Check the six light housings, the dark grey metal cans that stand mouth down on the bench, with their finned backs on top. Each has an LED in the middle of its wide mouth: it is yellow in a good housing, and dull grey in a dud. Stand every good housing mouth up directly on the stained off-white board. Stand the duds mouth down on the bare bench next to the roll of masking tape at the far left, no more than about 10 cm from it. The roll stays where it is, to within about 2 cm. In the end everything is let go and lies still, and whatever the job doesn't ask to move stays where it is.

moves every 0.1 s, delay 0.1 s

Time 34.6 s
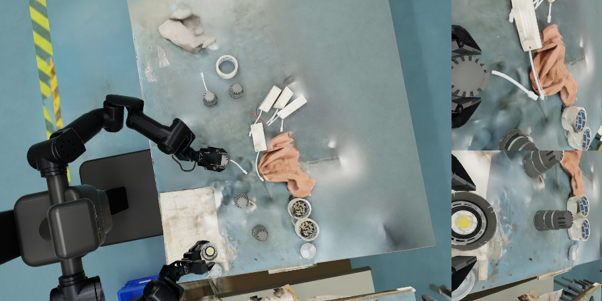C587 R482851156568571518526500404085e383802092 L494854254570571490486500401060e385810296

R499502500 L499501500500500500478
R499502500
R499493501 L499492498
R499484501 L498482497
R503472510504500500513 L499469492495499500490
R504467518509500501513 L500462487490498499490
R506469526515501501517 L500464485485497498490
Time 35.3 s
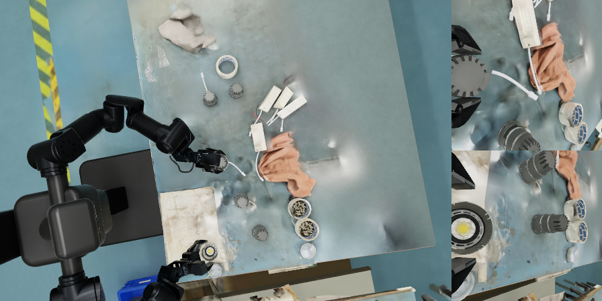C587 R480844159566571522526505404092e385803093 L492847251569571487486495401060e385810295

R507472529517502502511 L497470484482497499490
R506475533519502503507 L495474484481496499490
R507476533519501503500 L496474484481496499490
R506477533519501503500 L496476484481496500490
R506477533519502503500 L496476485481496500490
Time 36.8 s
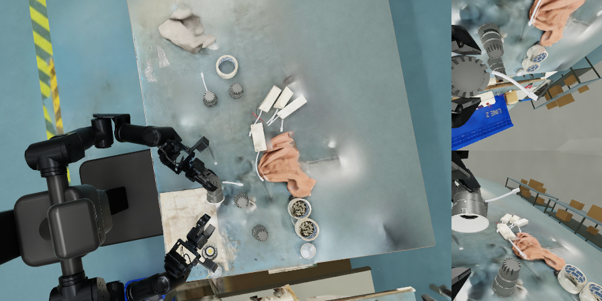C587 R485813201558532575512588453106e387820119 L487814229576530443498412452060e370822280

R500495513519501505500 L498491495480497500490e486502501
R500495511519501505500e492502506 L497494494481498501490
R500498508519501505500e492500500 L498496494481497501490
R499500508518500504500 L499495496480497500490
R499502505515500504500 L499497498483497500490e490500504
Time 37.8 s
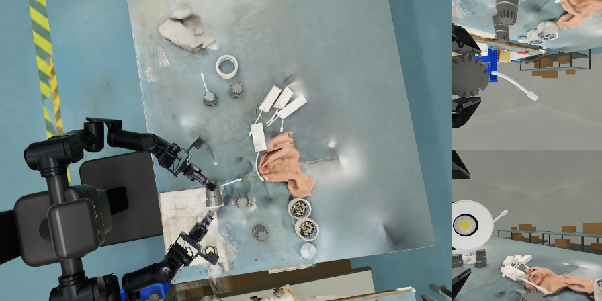C587 R486809208559500581500600500106e381822125 L486809226581501442501400500060e361823277

L500498499
L500498499
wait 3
R500498505 L499496496
R501495509 L499494492
R502493511e508499498 L498494489e502498506
R502491510e509498495 L498495489e502497510
R500493509499499499489 L498496491
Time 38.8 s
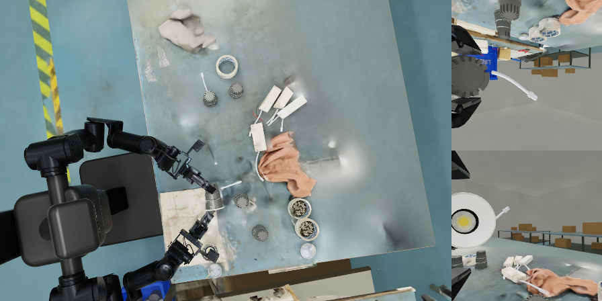C587 R486807211559500581499600500106e382822125 L485807223582500442501400501060e361823277

R500495507499499499489 L498496493
R500497503500500500460 L500498497
R500498501500500500460 Le502498505
R500499501500500500461e502499497 Le502498506
R500500501500500500477
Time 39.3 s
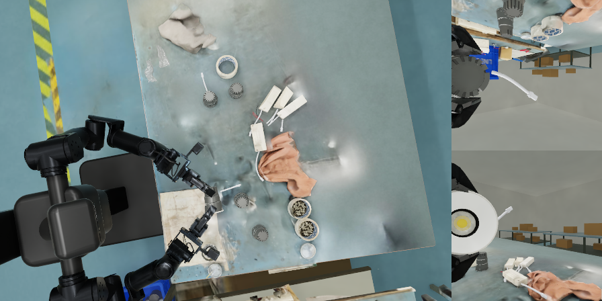C587 R486806213559500581500600500071e384822124 L485806221581500442501400501060e361823278

R500500500500500500477
R500500500500500500477
L500500499501500500515
L500500500501500500515
L499500500500500500513
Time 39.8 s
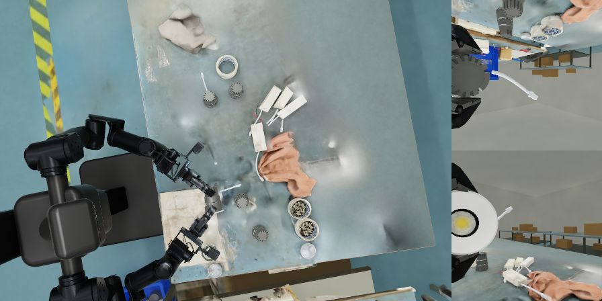C587 R486806213559500581500600500071e385821124 L485805221581500442500400500065e362823279

L500503501
L500503501
L500504501
L500504501
R501495493 L499499508500500501532
R502490486 L498495515500500501532
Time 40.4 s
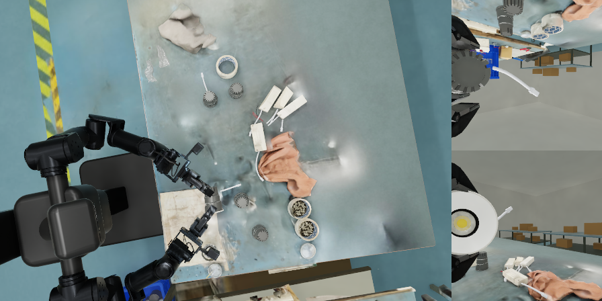C587 R486806213558500581500600500071e385821123 L485804221581499441500400501078e362823279

R503488482 L499494520501499501523
R502490484 L499495519501499501507
R501494490 L499499511e499496511
R501498496 L500503506e499497507
L500503501
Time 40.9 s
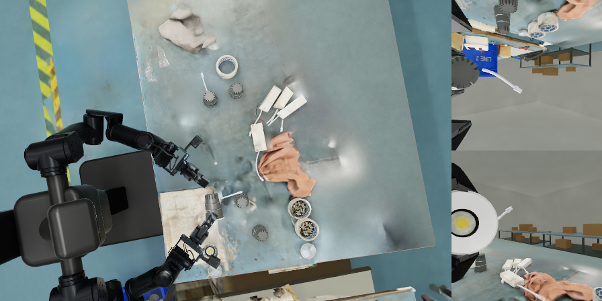C587 R487802207559500581500600500071e385820120 L484801227581499442500400501106e361821284

L501502501
L501502501
L500503501
L500503501
L500503501
L500503501
L500503501
L500503501
L501502501
L501502501
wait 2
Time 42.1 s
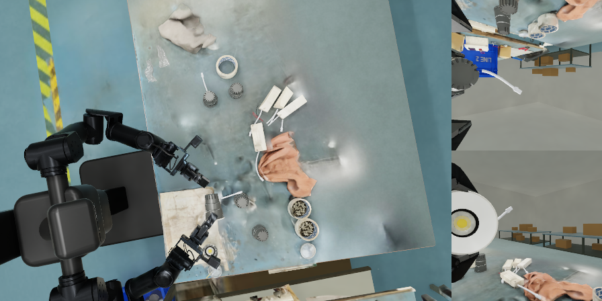C587 R487802207559500581500600500071e385819118 L484801227581500442500400501106e361821284

hold
R497506497496500499490e497498495
R489522489486500498490e491493483
R478543476472500497490e482485468
R467560462460499496490e476476455
R459566450452496494490e474465447
R455563442447494492490e477456444
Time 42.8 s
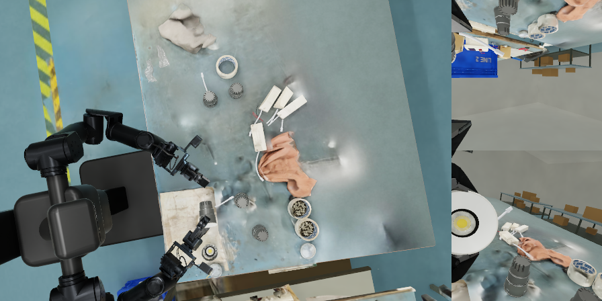C587 R478820195559532574507590456071e379812106 L484801227581500442500400501106e361821284

R455551437446492490490e483448446
R457536441450489490490e491445452
R464520450456487489490e500447460
R472508463463487489490e506454470
R479501477473489491490e508465479
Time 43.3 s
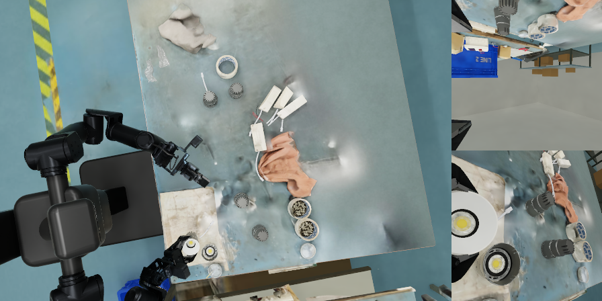C587 R461839166562569537532520407071e374790083 L484801227581500442500400501106e361821284

R487498489485493494490e506478488
R494499495494497498490e502490495
R498500499
hold
hold
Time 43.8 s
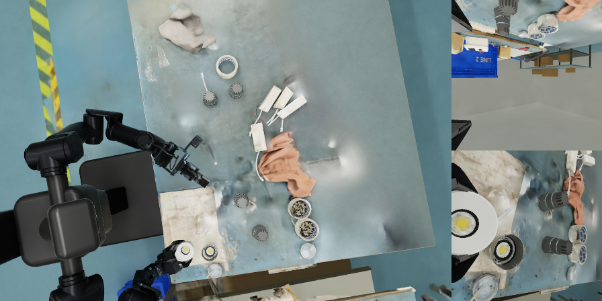C587 R457839161564571528540500409071e376781078 L484801227581500442500400501106e361821284

hold
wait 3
L501500496502501499500e503499501
L504502486506503497500e512499501
L508505471511507494500e523497501
L511508458516510491500e534495502
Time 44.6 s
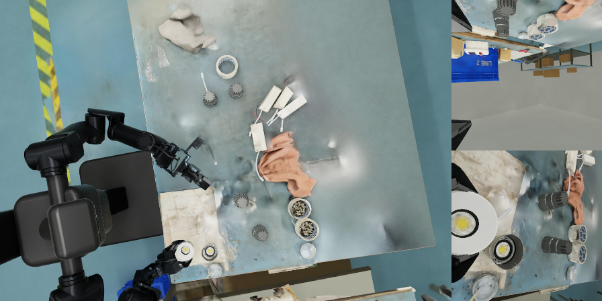C587 R457839161565571528540500408071e376781078 L485803224580502440498400494106e365820285

L513512449521512489500e542491502
L512518444525514487500e548487503
L512525446530516485500e552481503
L513533454535516484500e554476503
L517539468537516484500e553471503
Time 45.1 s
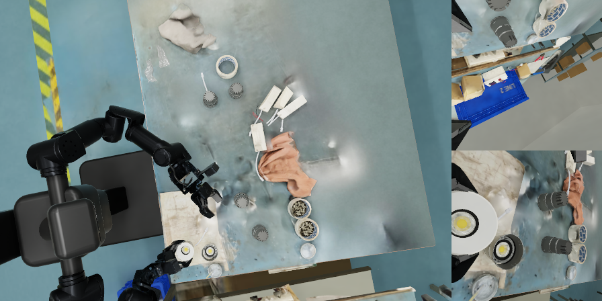C587 R457839161565571528540500408071e376781078 L491813202568515428476412458106e383816286

L520542484539515485500e550467503
L525542502540513485500e545464503
L529536516538511485500e539464503
L531530528534508487500e532466502
L529521533529506490500e525470502
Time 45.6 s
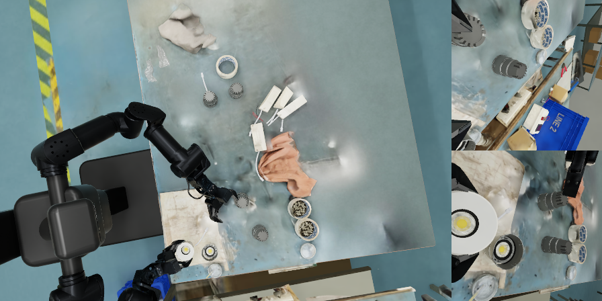C587 R457839161565571528540500408071e376781078 L504836200560550438443473422106e407799288

L523513530522504493500e518477501
L514506519513502496500e511486501
L505503506505501499500e505494500
hold
L498501498
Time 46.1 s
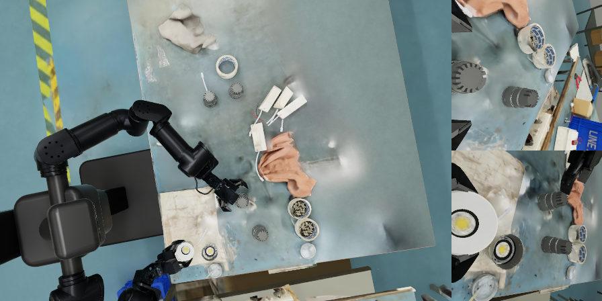C587 R457839161565571528540500408071e376781078 L513841211563560451439499421106e414790289

L498501498
L498501498
L498501498
L498501498
L498501498
L498500498
L499500498
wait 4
R500506500 L503504498500500500493
R500512500 L506509495500500500493
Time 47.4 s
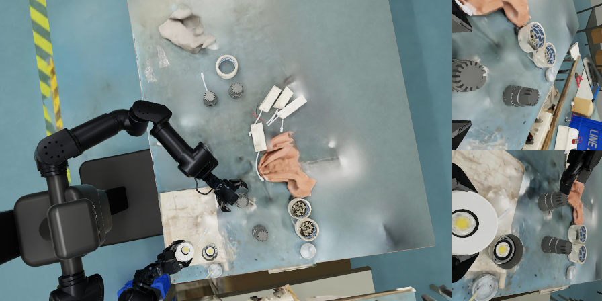C587 R457839161565571528540500408071e376781078 L513841211563560451439499421106e414790288

R499515499 L507510494501500500495
R499514499 L505512495500500500489
R500514500 L504513496500500499490
R500515500 L503516498500500500492
R500509500 L501512498
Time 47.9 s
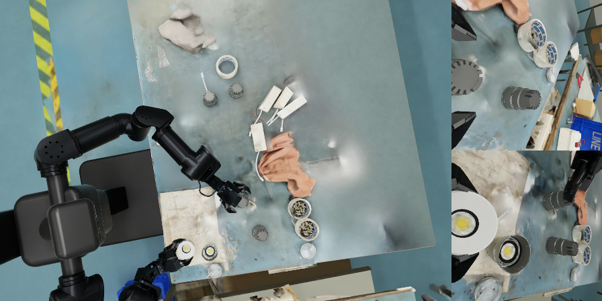C587 R457845161565571528540499409071e376783079 L516846208563560451438500421091e416791284

R500509500 L501511499500500500489
R500511500 L500513499500500500489
R499514500 L499517499500500501492
R500510500 L499514500
R500505500501500500515 L499507500500500500460
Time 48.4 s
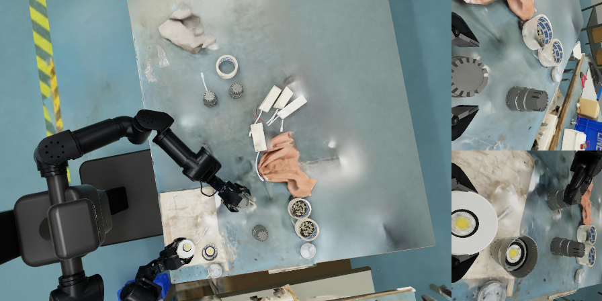C587 R457850161565571528540499409071e375785080 L516852208563560450438500421079e416793281

R500502499500500500515 L499503500500500500460
R499503499500500501513 L500501500500500500468
R499503499 L500501500500500500479
R499502499 L500501500500500500479
R499502499 L500501500500500500479
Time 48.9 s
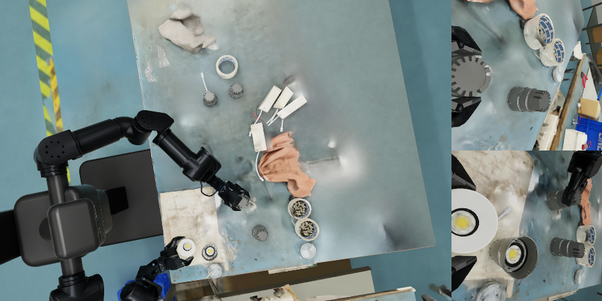C587 R457851161565570529541500409085e375785080 L516853208563560450438500421058e415793281

R499502499
R499495499 L499494500
R499487499 L498486501
R504479503504501501510 L494474502496498501490
R508475507508502502510 L493464502491496501490
R514475511512502503516 L489466503486494502490
R519477515515502504511 L486473503483493504490e484505522
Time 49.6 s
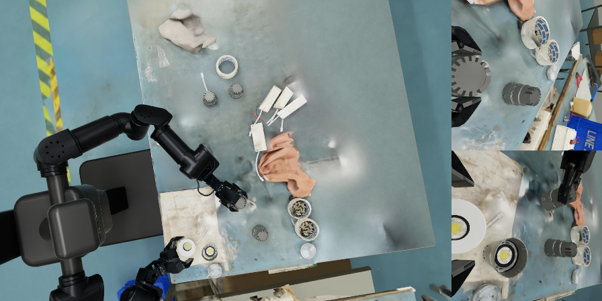C587 R458843163564570532539507408093e376784080 L513846208562559448440494420058e414793285

R523479516516503503510 L485477504483492505490e482507520
R525480517517504503500 L486477504483493504490
R523481518517504504500 L486477503482493504490
R523482518517503504500 L486479505483492505490
R523482518518503504500 L486479504483492505490
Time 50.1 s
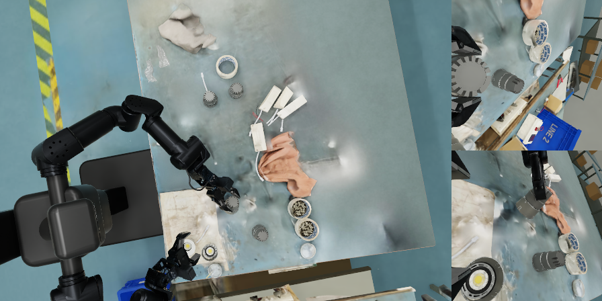C587 R468832173560562551533539414106e380790083 L504833209565546439453461421058e404798294

R522483517517503504500 L487479503482493504490
R520484517517503504500 L487481504482493504490
R519485516518503504500 L488482504482492505490
R517486515518503504500 L489483504483492505490
R516487514517503504500 L489484503483492505490
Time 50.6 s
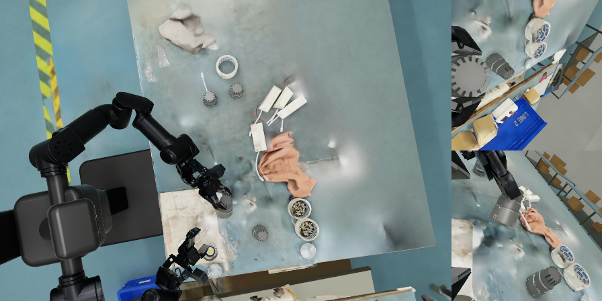C587 R477823182558548566525566429106e385798089 L498824210569532435467434432058e393804297

R514489513517503505500 L490486503482492505490
R513490512518503505500 L490487503482493505490
R512491510518503505500 L491488503482493505490
R511492510517503505500 L492487502482493504490
R510493509517503505500 L493488501482493505490
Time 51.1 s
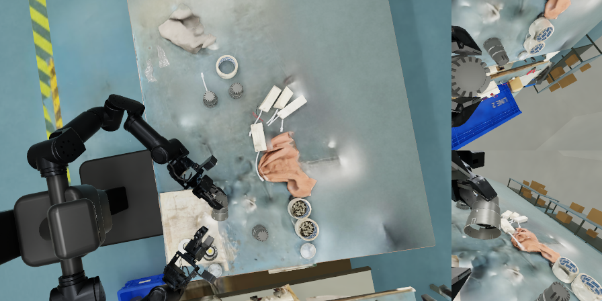C587 R484817189558531575516586452106e386805096 L493818211575519437482414453058e382811296

R508494508518503505500 L493489501482493505490
R507496506518503505500 L495490501482493504490
R506497506517503505500 L495492501482493505490
R505498505517503505500 L496493501482493505490
R503498504518502505500 L497493501482493505490
